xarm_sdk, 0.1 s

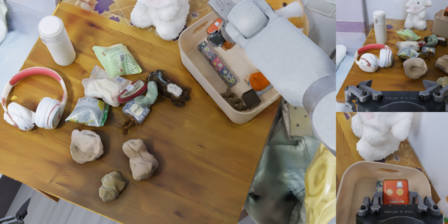R 765 -121 141, 47 12 -87, 67 -70 26, 51. L 302 347 188, 79 -20 -58, -24 -97 0, 102. Camera 148 -17 1156, 35 2 -94, 5 -100 0
right.set_servo_cartesian([765.2, -121.0, 141.1, 163.3, -24.0, 50.9])
right.set_gripper_position(428)
left.set_servo_cartesian([301.6, 346.9, 188.2, 180.0, -54.8, -13.8])
left.set_gripper_position(850)

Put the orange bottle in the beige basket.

right.set_servo_cartesian([779.2, -127.1, 128.1, 162.1, -25.2, 49.0])
right.set_gripper_position(91)
